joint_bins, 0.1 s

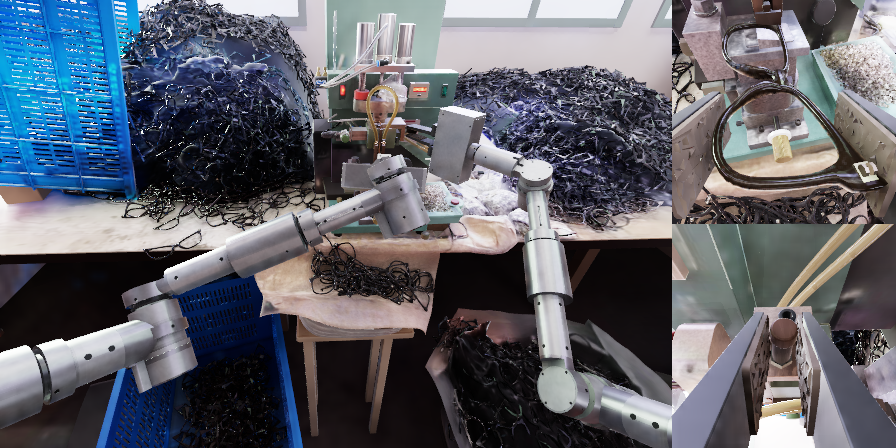R joints 146 -109 -45 -70 49 54 29, 853 -177 276, 79 61 -2, -2 0 -100, 13. L joints 11 119 -59 -58 9 82 -63, 723 -90 198, 84 -10 -53, -12 -99 0, 53. Torso joints 57. Base. Camera 77 4 544, 82 1 -58, 2 -100 1

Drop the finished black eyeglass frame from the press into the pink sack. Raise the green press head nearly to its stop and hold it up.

129 129 128 128 126 130 131 27 128 128 128 128 128 128 128 159 128 128 128 128
